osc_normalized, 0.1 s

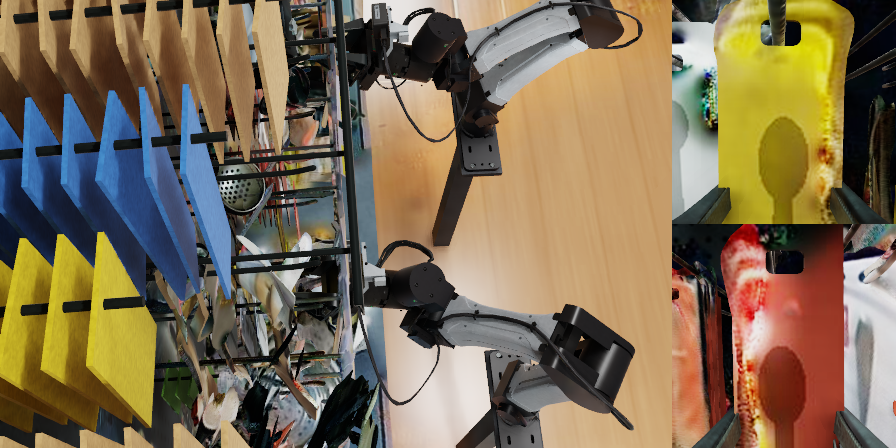R 304 -251 772, 93 0 37, 0 -100 -1, 43. L 372 148 781, 93 -1 36, 0 -100 -1, 43. Camera 327 534 1895, -2 -39 -92, -100 6 0

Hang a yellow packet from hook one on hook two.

[0.000, 0.000, 0.000, 0.000, 0.000, 0.000, 1.00, 0.001, 0.001, -0.003, 0.000, 0.000, 0.000, 1.00]
